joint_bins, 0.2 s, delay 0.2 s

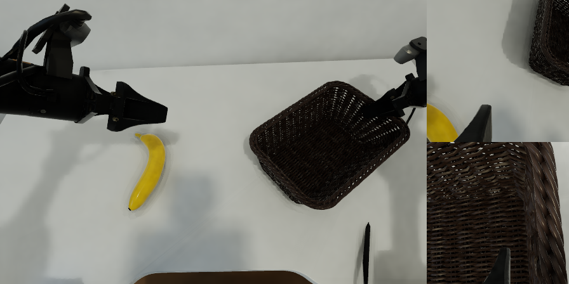R joints -24 113 -76 37 61 -75, 392 -335 88, 26 47 -84, 56 -79 -26, 63. L joints -7 75 -54 -52 58 46, 280 129 230, 31 -70 -64, -55 -68 48, 100. Camera 56 11 486, 54 3 -84, 0 -100 -3

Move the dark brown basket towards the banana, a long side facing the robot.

129 130 128 128 128 127 55 128 128 128 128 128 128 255
